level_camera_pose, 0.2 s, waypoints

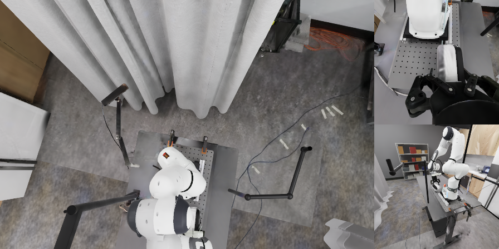R 18 1525 -269, 5 84 54, 100 0 -9, 88. Camera 1604, 0 98 18, 100 0 0
R505881183505584554600500491088

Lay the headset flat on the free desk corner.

R506884183506584554599500489049
